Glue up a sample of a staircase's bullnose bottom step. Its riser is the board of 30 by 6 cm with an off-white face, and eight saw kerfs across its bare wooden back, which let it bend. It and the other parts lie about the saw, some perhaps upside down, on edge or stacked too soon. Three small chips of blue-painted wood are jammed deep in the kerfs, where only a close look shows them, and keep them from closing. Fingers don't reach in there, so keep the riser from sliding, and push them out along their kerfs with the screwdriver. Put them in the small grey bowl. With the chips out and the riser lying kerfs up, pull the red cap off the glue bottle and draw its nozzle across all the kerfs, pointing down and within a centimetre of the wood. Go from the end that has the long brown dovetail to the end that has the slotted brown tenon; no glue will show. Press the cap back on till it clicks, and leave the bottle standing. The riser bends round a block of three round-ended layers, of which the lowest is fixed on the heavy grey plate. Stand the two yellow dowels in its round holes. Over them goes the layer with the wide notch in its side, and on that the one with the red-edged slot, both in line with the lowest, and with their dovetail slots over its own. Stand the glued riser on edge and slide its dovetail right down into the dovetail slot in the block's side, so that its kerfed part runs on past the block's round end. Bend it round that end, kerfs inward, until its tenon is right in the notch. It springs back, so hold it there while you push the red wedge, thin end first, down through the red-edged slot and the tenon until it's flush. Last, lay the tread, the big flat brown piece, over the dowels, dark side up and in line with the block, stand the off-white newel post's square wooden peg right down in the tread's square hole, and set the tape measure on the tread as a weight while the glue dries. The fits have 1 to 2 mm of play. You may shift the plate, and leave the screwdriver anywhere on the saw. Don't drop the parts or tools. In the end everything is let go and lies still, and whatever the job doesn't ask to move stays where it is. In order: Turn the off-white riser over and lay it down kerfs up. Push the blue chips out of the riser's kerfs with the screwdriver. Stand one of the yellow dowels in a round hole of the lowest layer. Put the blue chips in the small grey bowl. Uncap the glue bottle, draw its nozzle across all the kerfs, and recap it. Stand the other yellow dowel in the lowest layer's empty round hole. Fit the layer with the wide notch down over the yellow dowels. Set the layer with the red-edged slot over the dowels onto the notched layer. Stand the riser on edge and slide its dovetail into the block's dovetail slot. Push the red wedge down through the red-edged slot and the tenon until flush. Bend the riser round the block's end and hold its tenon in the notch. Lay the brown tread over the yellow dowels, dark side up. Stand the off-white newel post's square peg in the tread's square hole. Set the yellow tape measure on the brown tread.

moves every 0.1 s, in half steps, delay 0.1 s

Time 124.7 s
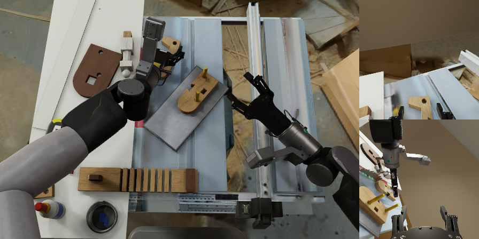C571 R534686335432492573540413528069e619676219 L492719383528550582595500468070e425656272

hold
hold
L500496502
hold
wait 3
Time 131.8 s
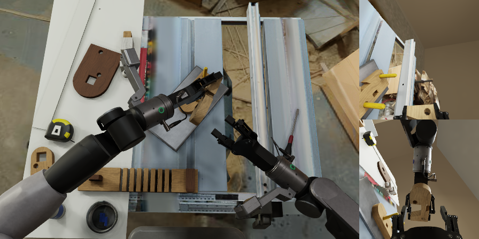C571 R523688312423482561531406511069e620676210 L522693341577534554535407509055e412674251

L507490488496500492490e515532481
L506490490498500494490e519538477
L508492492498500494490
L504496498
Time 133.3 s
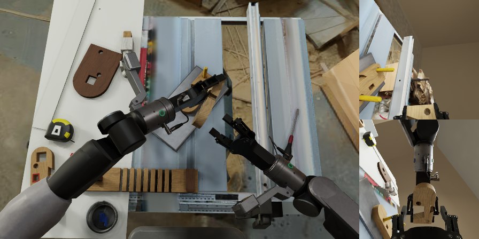C571 R521688313423482561531406512069e619677211 L523691339578532553531406512055e414679248

R483492519
R483496517
R485496515
R488498511
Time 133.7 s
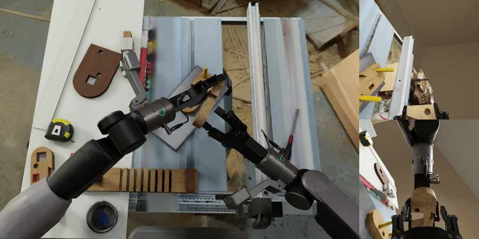C571 R517686316423482561532406512069e616680214 L523691339578532553531406512055e414679248

R490498510
R490500510
R490500510
R490500510
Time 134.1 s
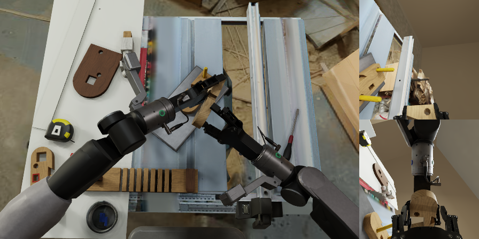C571 R515686318423482561532406512069e614682216 L523691339578532553531406512055e414679248

R490498510
R494500506
hold
hold
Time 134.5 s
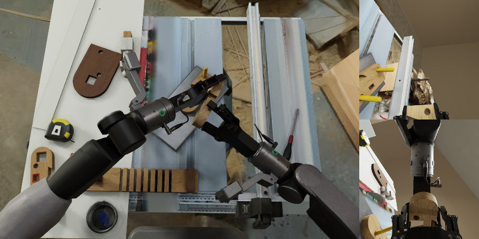C571 R513685319423482561532406512069e613683217 L523691339578532553531406512055e414679248

hold
hold
hold
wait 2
R502500500498498500460
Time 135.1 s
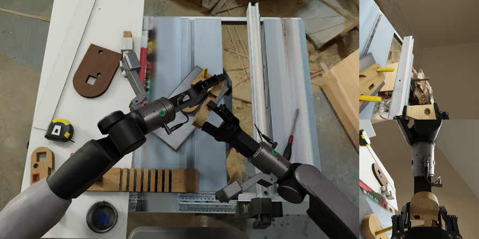C571 R513686320423482561532406512069e613683217 L523691339578532553531406512055e414679248

R502500500498498500460
R502500500500500500460
R500500500500500500460
R500500500500500500460
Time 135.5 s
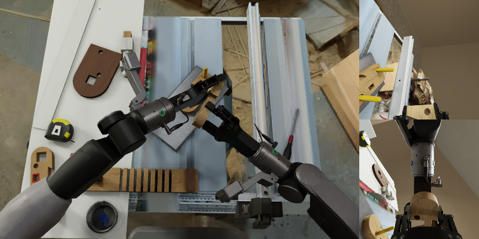C571 R513685319422482561532406513055e613683217 L523691339578532553531406512055e414679248

R502500500500500500460
R502500500
R500500502
R500500502
R502500500
L500500498500500500516
L500500498500500500516
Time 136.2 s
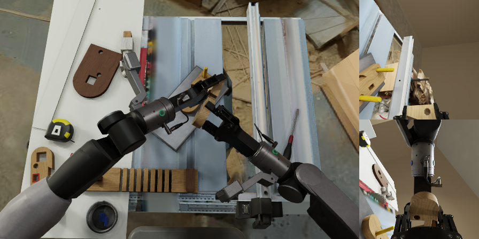C571 R513685320422482560532406513055e613683217 L523691339578532553531406512056e414679248

L500500500500500500514
hold
hold
hold
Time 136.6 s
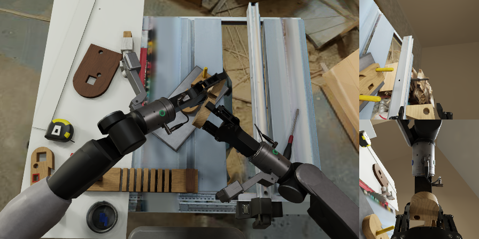C571 R513686319422482561532406513055e613683217 L523691339578532553531406511069e413679248

hold
L475492485
L453482468
L461488476
L465494478506508506500e481506469
L459494474512516509500e474500465
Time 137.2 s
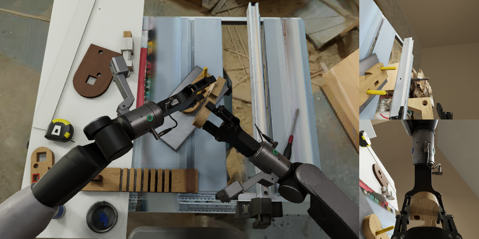C571 R514686319422482561532406513055e613683217 L516688335579532553532406510069e408677244

L457500486519518513500
L468506495523522517500
L474508501523522517500
L474508503523522517500
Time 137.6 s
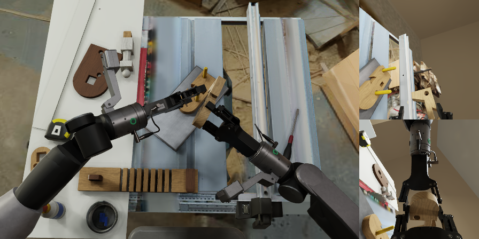C571 R514686319422482561532406513055e613683217 L510688331583533545541409491069e403675241

L476510501523524517500
L474508501523522517500
R496508508493500486490 L474508501523522517500
R495514514487500473490 L476508501523524517500
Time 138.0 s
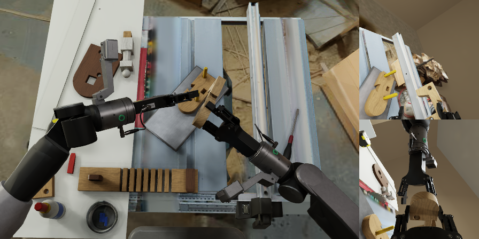C571 R513686320422485561530406514055e614682218 L505690331586536536548419467070e401671242

R495506518486498467490 L476508503523524517500
R495506518486498467490 L476506503523522517500
R495504518486498467490 L476506501521522517500
R495504516486498467490 L476506501521524517500
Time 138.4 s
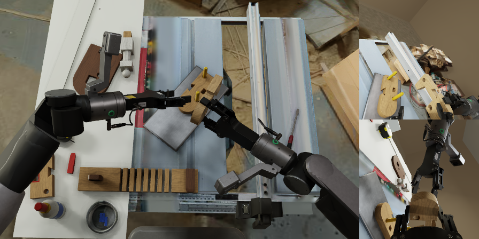C571 R513690323421511561507404526055e616678222 L501691331587542527549432445070e400667245

R493504518486498467490 L474506503523524517500
R493504518487498469490 L474506503523522517500
R491502518487498469490 L476506501523522515500
R491504518487498469490 L476506501523524515500
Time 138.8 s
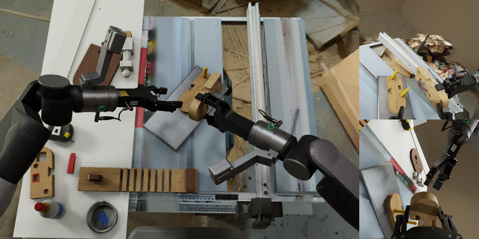C571 R512694326427537557483409538055e615675230 L496693331586548519545449427070e399662247

R489502521487498469490 L476508501523524517500
R491506522485498469490 L476506503525522517500
R491504522487498469490 L476504501525522517500
R493504522486498467490 L476506501523524517500
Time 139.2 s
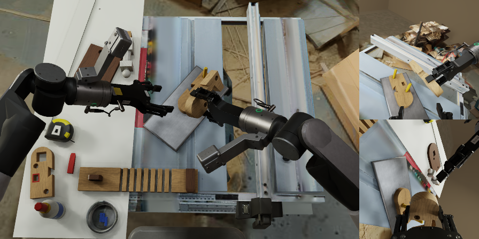C571 R511697329438560550462421548055e610673243 L491694331582555513536468412070e398657250

R491504522486498467490 L476506501523524517500
R491504524487498469490 L476506503523524517500
R491506522484498467490 L476506501523524517500
R493506522484498467490 L476504501523522517500
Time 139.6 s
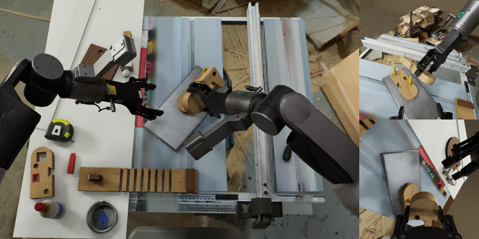C571 R511700333455579541444439556055e601667256 L486696330577564509521488403070e398652252

R491504522486498467490e447434568 L476506501523524517500
R493508522486498467490e447420564 L478506501525524515500
R497506526486498465490 L478506501525524515500
R497506524486500465490 L476506499523524517500e494472502
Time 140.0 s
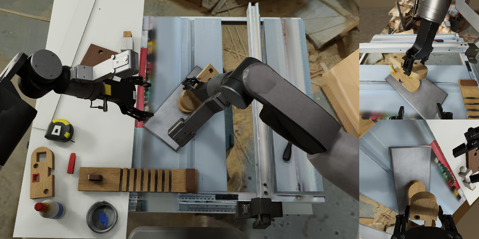C571 R509703336474592529431461561055e589655269 L482697331570571508504507400070e397649253

R499504526486500463490e422380548 L478506499523524517500e494470502
R505504528488498462490e404382536 L474506501523524519500
R508500534490498460490 L478506497523524517500
R507502532488500460490 L480504499523524515500
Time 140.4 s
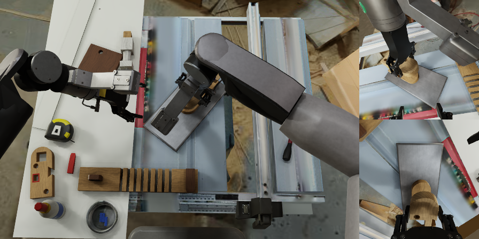C571 R508706338497599516424487564055e574635277 L477699331562578509485523404070e396645253

R503498524495500476490 L476506495523526517500
R507490520506500490490 L472508493521526517500
R506496506e492478496 L461510486517528517500e488472491
R504498502e490476496 L453512480515530517500e487470489
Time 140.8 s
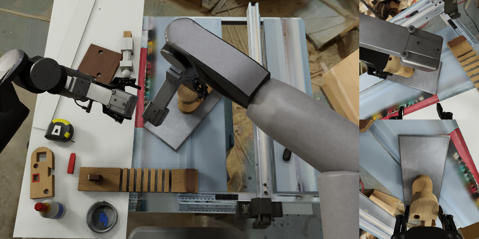C571 R508706341509599512423499564055e559626278 L471700330554583511463535414070e395643252

R510496508 L441514477511528520500
R504498504 L437516471507528518500
L457510480502518510500
Re488484497 L457510480500518510500
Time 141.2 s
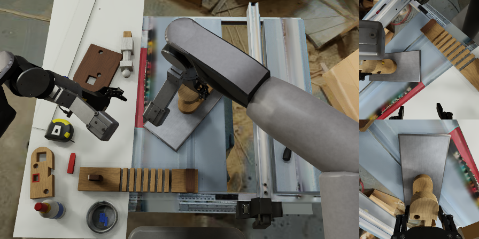C571 R509706341509599513423499564055e558623278 L460703325546589507443535426070e392638249

R502498502e486482497 L445514472503524514500e491474488
R508494508 L447512476503518512500e491470488
R504496504 L445512474501518514500
R502498502 L441514471501524516500
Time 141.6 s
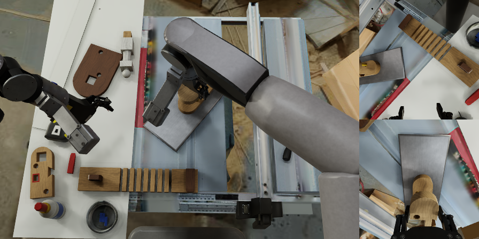C571 R509706341509599513423499564055e557621278 L450706320538592501430530436070e391635247

R502498502 L451512474501520512500
Re488488497 L449512476501520512500
Re486486497 L441514471501524514500e493474486
R506496506 L451512474501518512500e493470488
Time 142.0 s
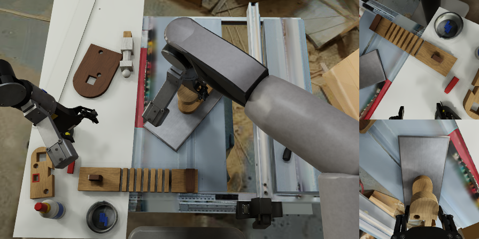C571 R508706341509599513423499564055e556620278 L439709314529596496417523449070e389634244

R502498504 L447510474501520514500
L443514471501526514500
L451514474501520512500
L451512472501520512500e493482484
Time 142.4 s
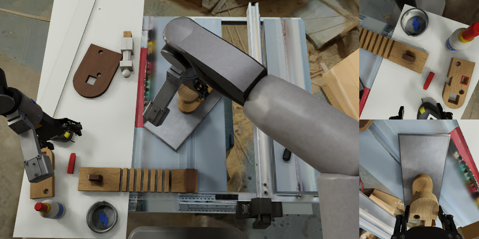C571 R509706342510599513423499563055e556619277 L428711309518598493408515463070e388630241

L449512470501522512500e493480482
L451510474501518512500
Re490490496 L475506485500510506500
Re490490496 L481506487500508504500
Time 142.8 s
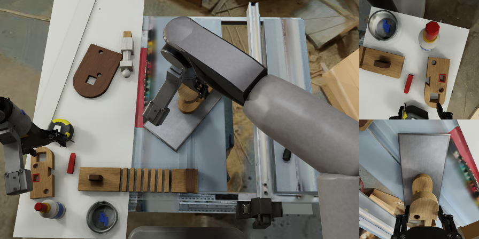C571 R509706342509599513423499564055e555619277 L418713304509599492403507476070e386628238

R504496504 L477506485500510504500e498486492
L479506485500510504500e500482494
L479504489500510506500
L486502491500508504500
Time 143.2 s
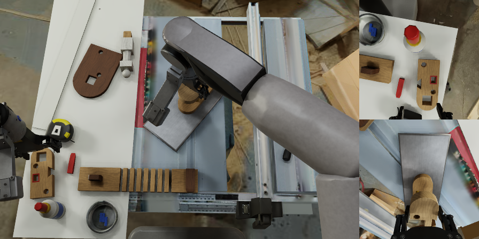C571 R509706342510599513423499563055e555618277 L414715302505600492402504482070e386626237

L490504490498506502500
L490504492498504502500
L488504493500504502500
L488504491500504504500e500486496
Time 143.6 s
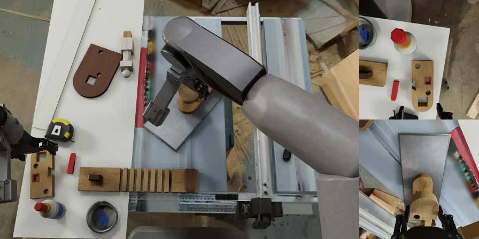C571 R509706342510599513423499563055e555618277 L411715301503600492401501486070e386626236

L494504492e502484500
L496500498
hold
hold
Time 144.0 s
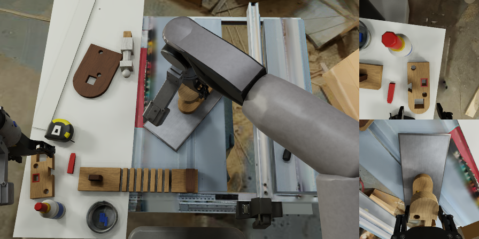C571 R509706342510599513423499563055e555618277 L410716300501600491401500488070e386625235

hold
R500502500 L502520496
R500506500 L504536496
R498506500 L504540492
R498506498 L504526494
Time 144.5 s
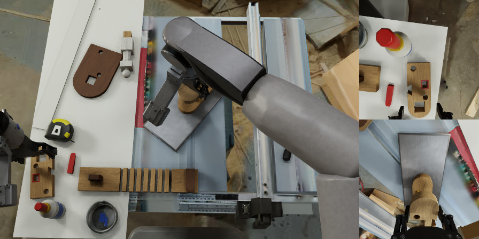C571 R509706342510599514423499564055e555618277 L410720299501600492401500488070e386626236

R498506500 L502522494
R500508500 L500522496500502500500
R500508500 L500520496
R500506500 L502516498
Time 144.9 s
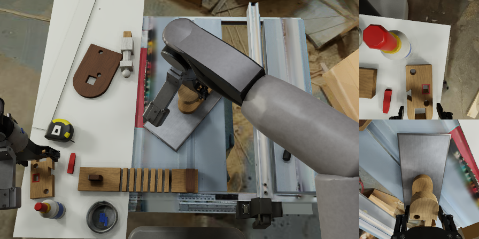C571 R509707342510599513423499564055e554618277 L410724299501600492401500489070e386627236

R500504500 L502514498
R498504500 L500512498
R498508500 L500508498
R500512500
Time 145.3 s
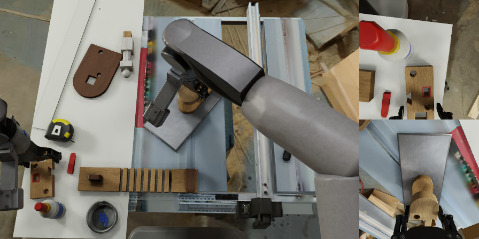C571 R509708342510599513423499564055e554619277 L410726298501600492401500489070e386628237

R500508500
hold
hold
hold
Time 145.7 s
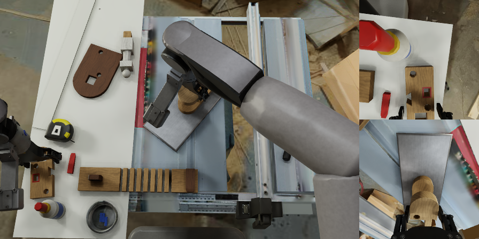C571 R509709342510599513423499564055e554620277 L410727298501600492401500489070e386628237

R500514498 L500500500500500498460
R500528498 L500500500500500498460
R500536498 L498500498498500500460
R498532498 L498500498498500500460
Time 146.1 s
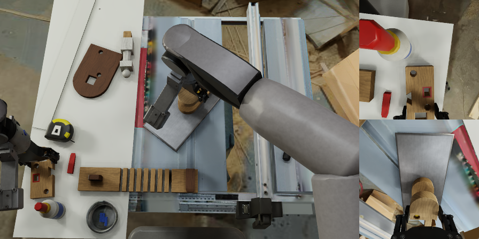C571 R509713342510599514423499563055e554621277 L410727298502600492401501489055e386628237

R500522498 L498500498500500500460
R500518500 L500500498500500500460
R500516500
R500516498
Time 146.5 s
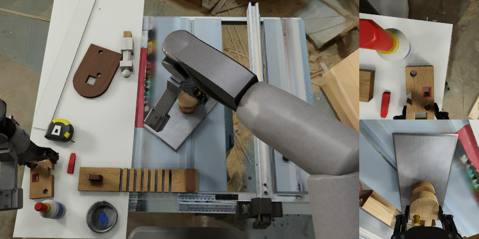C571 R509717342510599514423499564055e553624278 L410727298502600491401501489055e386628237

R500516500
R500512500
R500510500
R500512500
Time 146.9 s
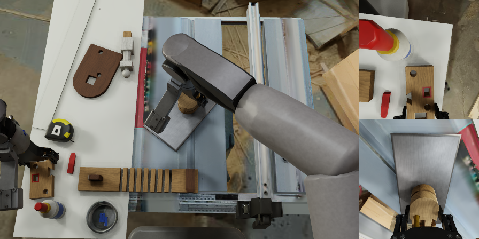C571 R509720342510599513423499564055e553626278 L410727298502600491401501489055e386628237

R500508500e504514502
R500504498e506512502
R498504498
R500504498
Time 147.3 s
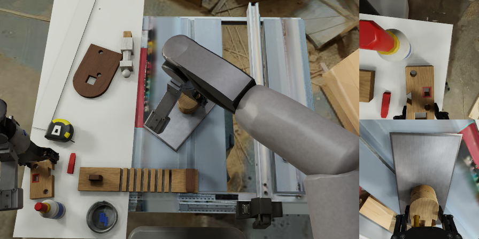C571 R509720342510599514423499563055e553627278 L410727298502600491401501489055e386628237

R500504498
R498504498
R498504498
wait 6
R500502498498500502516 L500470502
R500502498498500502516 L502440502500496500490
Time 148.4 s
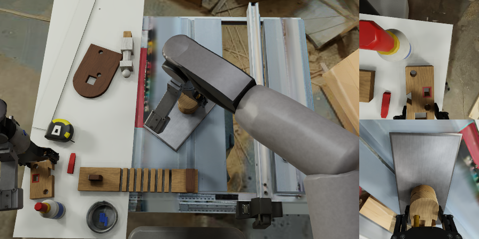C571 R509720342510599514423499564055e553627278 L410726298502600491401501489055e386627237

R500502498500500500513 L500450508
R498468498 L515456515508486496490
R496438496 L531450517510472492490
R497426484500510504500 L537444524512466489490
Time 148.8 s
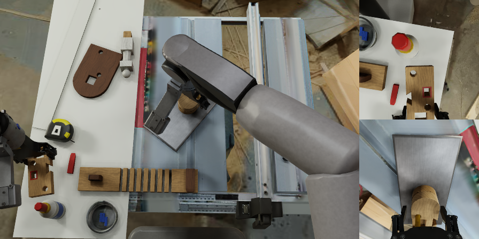C571 R509718341510599513423500563069e554625278 L413716299505600493402503480055e385625234

R500434466498518504500 L539448524512464489490
R507462444496524504500 L535452522512466489490
R507486434498528506500 L535454520512468489490
R506498448498520506500 L523466515508478494490
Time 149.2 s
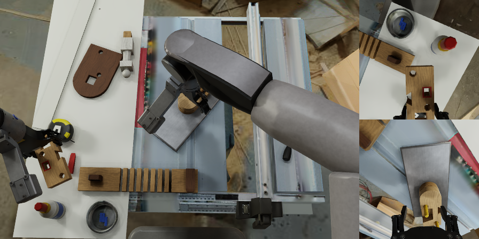C571 R509708333509599510434498575069e561617277 L421706303513599503411513456055e384624230

R506498448496520506500 L525466515508480494490
R507500436496528506500 L531460519510472492490
R506498448498520504500 L525466515508480494490
R506498448498520504500 L525466515508478494490
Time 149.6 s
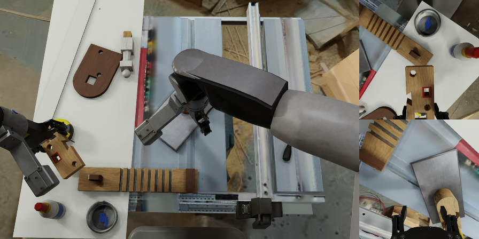C571 R511709321507600507448498585069e569614276 L427699306517598510421520443055e383624227

R507500438496528506500e536484490 L529460519508470492490
R506500448496520506500e526486491 L525466515508480494490
R510498450498520504500 L525466515508480494490
R511500435496530504500 L531460519510472490490
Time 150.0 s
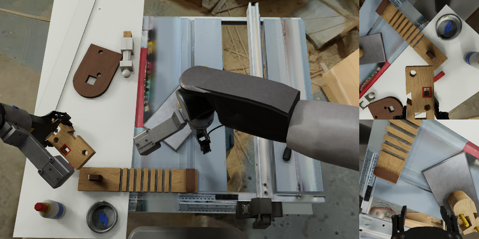C571 R512709311504600504464497593069e575612275 L432693309519597518433526431055e382624225

R506500446496520504500 L525466515508480492490
R504502446496520506500 L525468515508478494490e502486498
R505502436496528506500 L533464519508470494490e502482502
R504502446496520504500 L527470515506480496490
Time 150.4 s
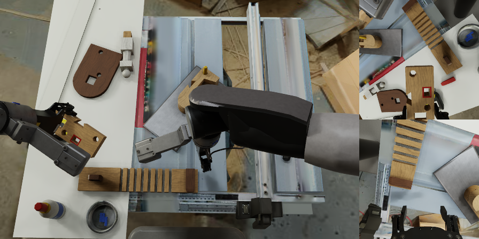C571 R513710300502600503482498598069e582615273 L437687312521594526449533421055e382623225

R503502444496520506500 L531478517504480494490
R505502434496528508500 L541482522504470494490
R503504442494520506500e517478487 L535486516502480496490
R509498478500510500500e500464492 L543498516498478496490
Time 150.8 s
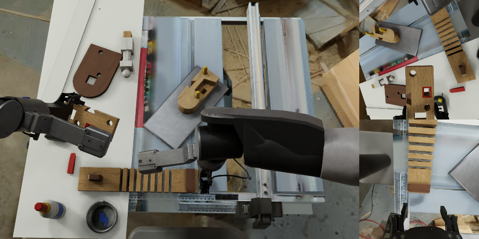C571 R514710288497600499499501600069e589620272 L444682316519593532465537414055e384619229

R506496498 L553506526496466496490
L563516525492468498490
Re488468497 L563524525488470499490
Re484460495 L541518520492480498490e536476554
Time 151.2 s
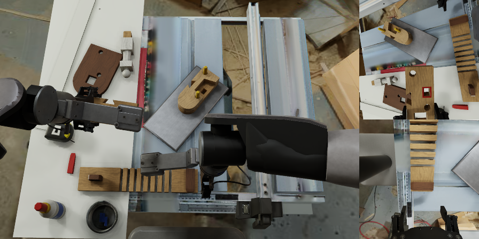C571 R514710286497600499503501600069e589615271 L455684320515594532488533407055e390614239

R504498506 L543518520494480498490
R502498504 L549520526492470498490
Re484468495 L543516518494480498490
Re480458491 L545518518492480498490
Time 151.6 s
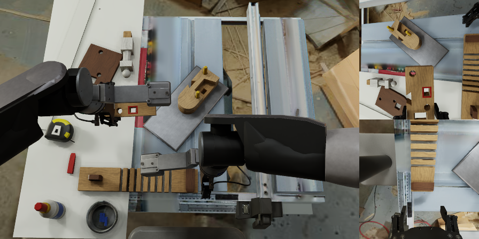C571 R514710286497600499502501600069e587610270 L465688324511595528505528404055e398611251

R504498508 L555522524490470496490
R502498504 L545518520494480498490
Re482468493 L545520520492480498490
Re477460489 L555522526490470496490e560514551
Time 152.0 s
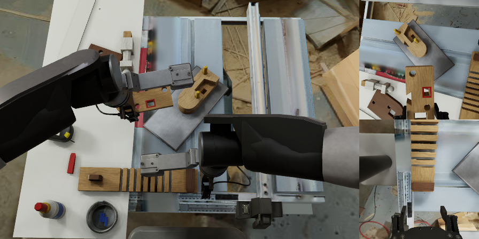C571 R514710286497600499502501600069e584605270 L473692328508597524522522405055e407613261

R506496508 L547518518494480496490e550502538
R504498504 L541518520494478498490
L549522526490470496490
Re484478493 L547516520492480496490
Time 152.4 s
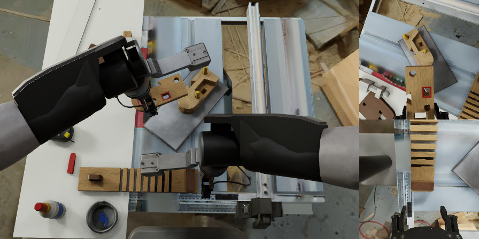C571 R515710286497600500502500600069e581601268 L483696332507598519540515410055e417615269

Re482474493 L539516524494478500490e567480525
R502498504 L551520528492470498490e583482528
L539512526496480500490
L535512524496480500490
